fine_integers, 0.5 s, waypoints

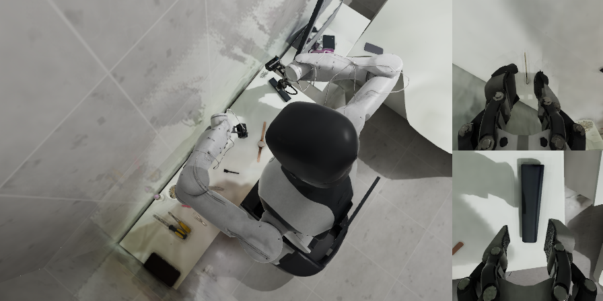R 314 -423 71, 19 -4 -98, -22 -98 0, 52. L 371 -12 38, -2 -1 -100, -74 67 0, 22. Camera 144 247 1383, 13 -17 -98, -78 -62 0
31363,-42340,7076,30893,-3428,2958,5156,37109,-1180,3818,12719,-28532,45,2199

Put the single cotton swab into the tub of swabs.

31015,-42634,5701,30878,-3585,2792,5232,37336,-984,3913,12697,-28664,-2,2214
